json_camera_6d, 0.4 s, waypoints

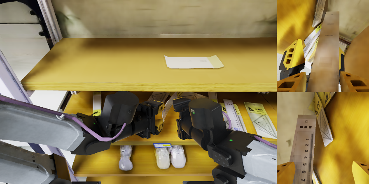R 142 75 581, -21 -25 94, 20 93 29, 66. L 73 71 518, 75 -14 64, 0 -98 -21, 36. Camera 526, -1 -76 -65
{"right": {"position": [0.142, 0.075, 0.581], "rotation": [0.958, -0.250, 0.143, 0.200, 0.934, 0.295], "gripper": 0.066}, "left": {"position": [0.073, 0.071, 0.518], "rotation": [-0.658, -0.154, 0.737, -0.003, -0.978, -0.207], "gripper": 0.036}}

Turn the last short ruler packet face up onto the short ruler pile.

{"right": {"position": [0.131, 0.063, 0.574], "rotation": [0.979, -0.129, 0.160, 0.075, 0.950, 0.304], "gripper": 0.067}, "left": {"position": [0.072, 0.083, 0.525], "rotation": [-0.652, -0.136, 0.746, 0.032, -0.988, -0.152], "gripper": 0.026}}
